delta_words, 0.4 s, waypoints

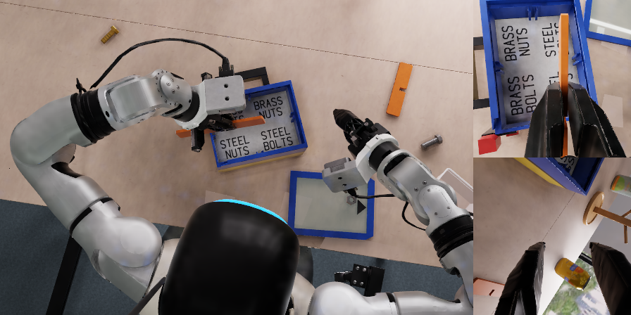R 176 800 209, -42 62 67, -50 -77 40, 37. L -10 788 202, 61 79 -6, 8 -13 -99, 5. Camera 920, 0 98 18, 100 0 0

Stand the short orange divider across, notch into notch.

R right 45 down 21 away 17 tipnear 6 ccw 5 tipright 17 open 1 L right 51 down 24 away 16 tipaway 4 ccw 6 tipleft 12 close 5
